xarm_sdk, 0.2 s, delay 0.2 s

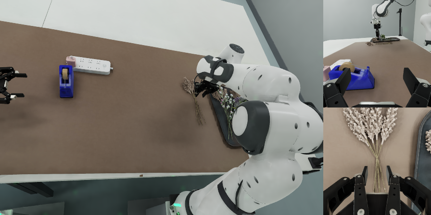R 536 -498 66, -1 0 -100, 0 -100 0, 42. L 455 305 127, 11 -99 0, -99 -11 -8, 88. Camera -36 -5 851, 49 -27 -82, -8 -96 27
right.set_servo_cartesian([536.1, -497.7, 65.5, -179.7, 0.3, 0.2])
right.set_gripper_position(402)
left.set_servo_cartesian([455.1, 304.9, 126.5, -88.9, -85.7, -174.8])
left.set_gripper_position(850)

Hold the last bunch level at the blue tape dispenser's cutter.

right.set_servo_cartesian([536.3, -498.3, 63.0, -180.1, 0.5, 0.1])
right.set_gripper_position(399)
left.set_servo_cartesian([455.2, 304.9, 126.8, -87.8, -85.7, -175.9])
left.set_gripper_position(846)
